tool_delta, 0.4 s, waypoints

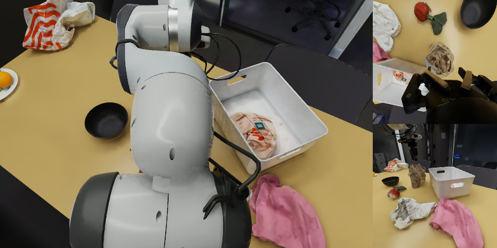R -21 595 534, 0 100 0, -67 0 74, 88. Camera 849, 0 85 53, 100 0 0

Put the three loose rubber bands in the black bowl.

R496501540500500494500
